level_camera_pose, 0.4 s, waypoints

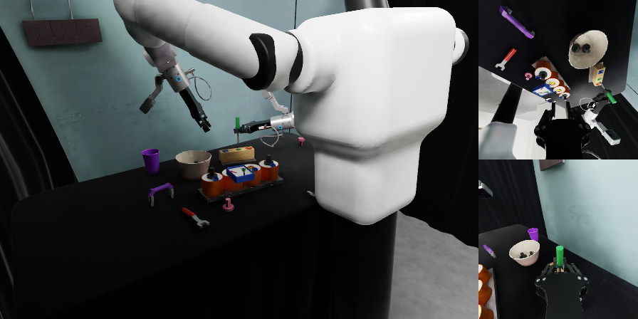R -12 389 1239, -95 23 20, 20 -1 98, 15. L -109 303 1006, 46 88 8, -2 -8 100, 30. Camera 525, 0 39 92, 100 1 0
R497597560405523520520499598015 L473576502546588508498492600030

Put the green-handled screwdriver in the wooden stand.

R498601562405522521522499598000 L471576501546588512477499597031
